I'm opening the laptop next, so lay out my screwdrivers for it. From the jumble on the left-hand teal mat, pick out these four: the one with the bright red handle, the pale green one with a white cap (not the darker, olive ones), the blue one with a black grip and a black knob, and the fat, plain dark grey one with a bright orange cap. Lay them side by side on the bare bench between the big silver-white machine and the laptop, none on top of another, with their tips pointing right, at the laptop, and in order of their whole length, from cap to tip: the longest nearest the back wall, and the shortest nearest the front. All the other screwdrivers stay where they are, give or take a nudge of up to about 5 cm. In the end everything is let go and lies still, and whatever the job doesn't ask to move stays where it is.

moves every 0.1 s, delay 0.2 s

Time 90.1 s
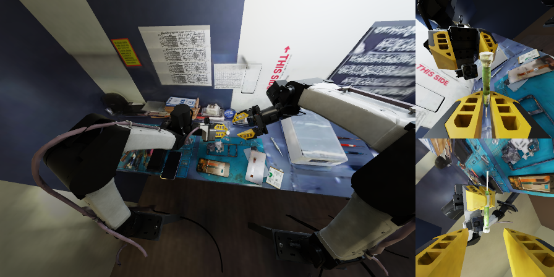C557 R518590319409540490535564432049 L515598323599508493490566426007

R491501497498501498500
R495498498
R496498498
R496499499
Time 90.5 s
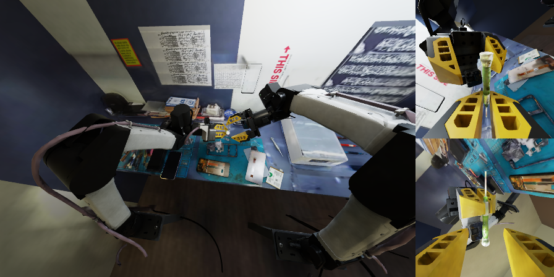C557 R513592319409540489536562430049 L515598323599508493490566426007

R494500498
R495500498
R496500498
R497499499
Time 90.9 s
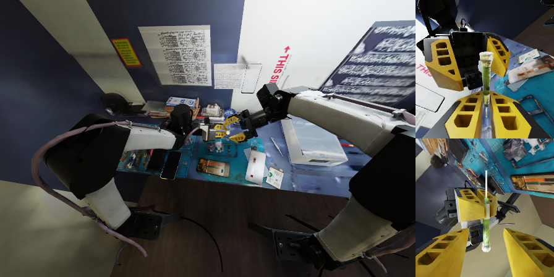C557 R511593318409540489535562430049 L515598323599508493490566426007

R499498500
R500497500
R501497500
R501497500
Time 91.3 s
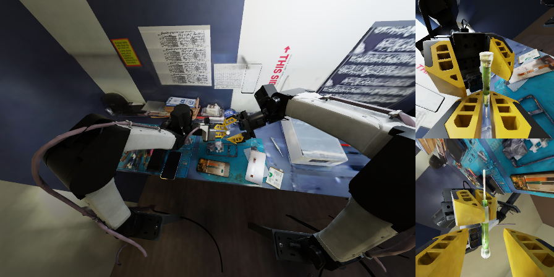C557 R510593318409540489535561429049 L515598323599508493490566426007

R501497500
R501496500
R501497500
R501498500
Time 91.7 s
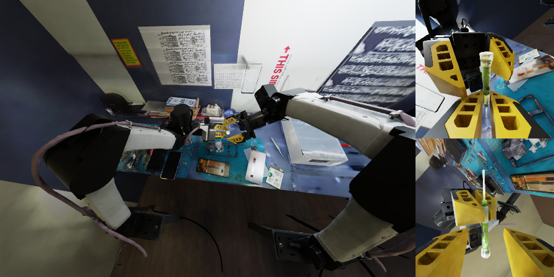C557 R510593318409540489536561429049 L515598323599508493490566426007

hold
hold
R500500500500500500460
R499500500500500500460
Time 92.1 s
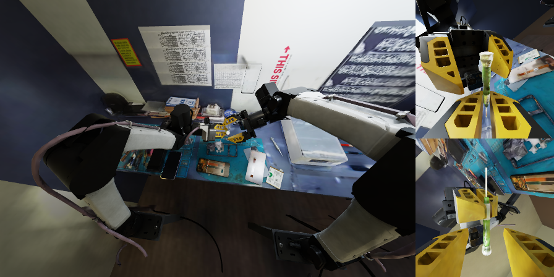C557 R510592318409541490536562430049 L515598323599508493490566426007

R499500500500500500472
R499500500500500500489
R499500500500500500494
R499500500500500500494
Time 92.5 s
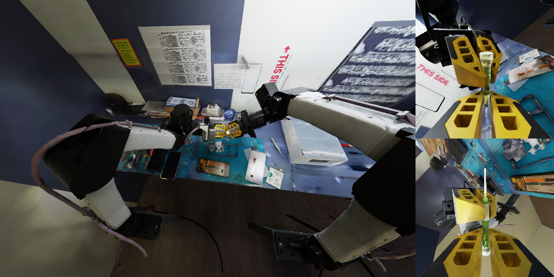C557 R510593318410542490536562430006 L514598323599508493490566426007

R499500500500500500494
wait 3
L500500500500500500527
L500500499500500500527
L500500499500500500518
R502500500
R502500501
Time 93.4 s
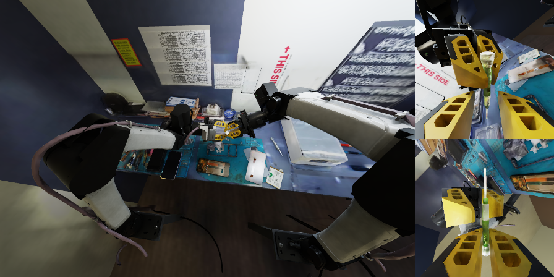C557 R509593318410542490536562430006 L514598324599508493490566426032

R502500501
R506498501 L497500500
R509497501 L494500500
R517493502 L487500500
R526489506503501500494 L480499500
R534488509505503498494 L475498499499499501500
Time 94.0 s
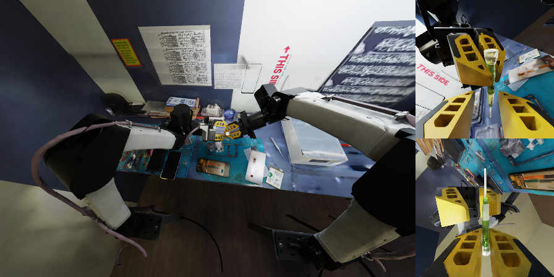C557 R511593316410542487537558427006 L514598323599508493490566426032

R537491509506504495494 L471498499498497501500
R540496505505505491494 L473497497496493502505
R542496504506506489494 L476498495494491503505
R543496502505507488494 L478498496491487504506
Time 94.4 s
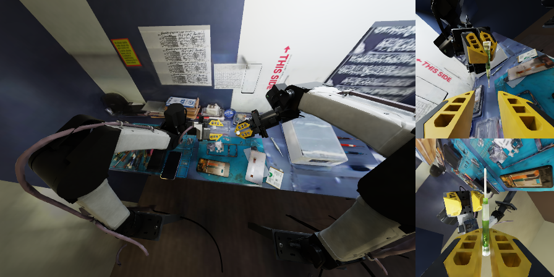C557 R523592316412546491536553423006 L507597323600508496492565424034

R544499500503508487494 L479498500490484504500
R545504498501508486494 L479499502489481504506
R546508496499508485494 L479500504488480504505
R546510495498508485494 L478501504487480505506
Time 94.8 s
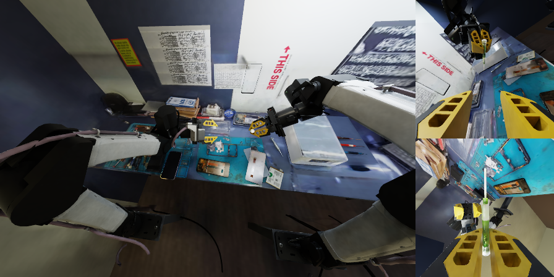C557 R536589316418557500535551421006 L502594321599512507498559419041

R546510495497507485494 L478502504487480505500
R546509494497507485494 L478501504488479505506
R547509495498507485494 L479502504488479505500
R547507496498507485494 L479502503488479504506
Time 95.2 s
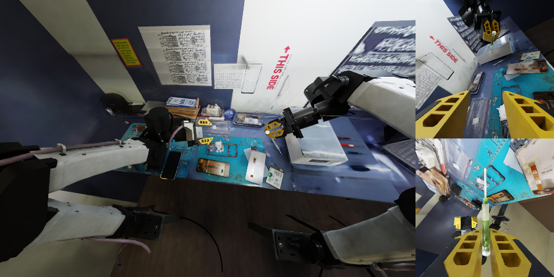C557 R550591314427568505533542416006 L497592320596519522510549414048

R547506495498508485494 L479503503488480504500
R547506495498508485494 L479504501488480505506
R548504495498508485494 L480504500488481505500
R548504494497507485494 L481503500489481504506
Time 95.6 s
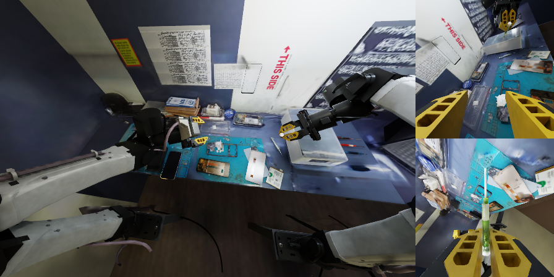C557 R564593312437577510530535411006 L491590320589527537525540412055

R548504496497507484494 L480504500489480504500
R549502497498507484494 L480504500488480504506
R550502497498508484494 L480504500488480504500
R550502496497508484494 L480501502489480504505
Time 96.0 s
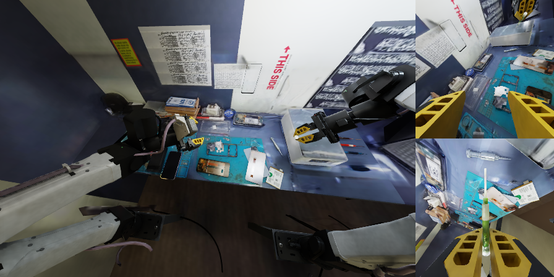C557 R578595310449585512525528407006 L485589318580536548538532413062

R550502495497508484494 L481496503490480504500
R550502495496508484494 L481490505492480503500
R551503495496509484494 L482486506493480503500
R551503495495509484494 L481487505493480503500
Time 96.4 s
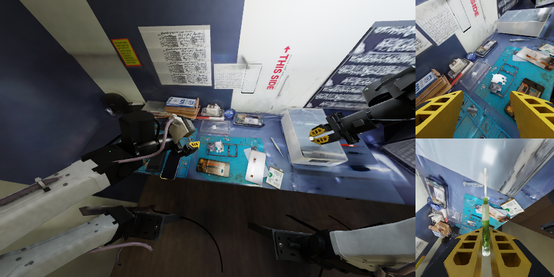C557 R592595308463592514520522405006 L480591316567549555552523417066

R551505495495509484494 L482488505493480503500
R552506495494510484494 L481488504493480502500
R552508495493510485494 L481488504493480502500
R554509496493511485494 L481488503493479503500
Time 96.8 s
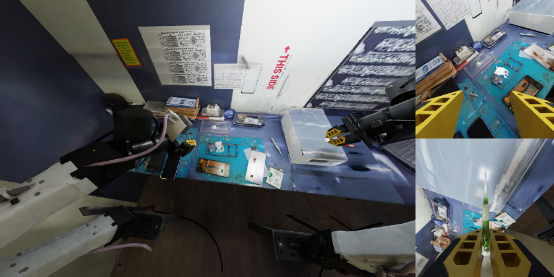C557 R604595306477596514515518403006 L475589315555559560564517425066

R555511496493511485494 L481487503493480503500
R555511496493511485494 L481487504494480503500
R555511495493511485494 L481489504494479503500
R555510495493511485494 L482492503493480503500
